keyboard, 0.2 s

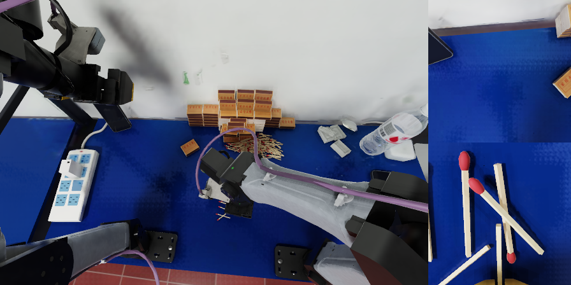R 42 615 114, 4 100 -2, 24 1 97, 0. L -246 325 286, 7 88 46, 99 0 -13, 93. Camera 628, -5 89 45, 100 5 0

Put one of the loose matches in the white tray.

R> r12 w1 e4 x1
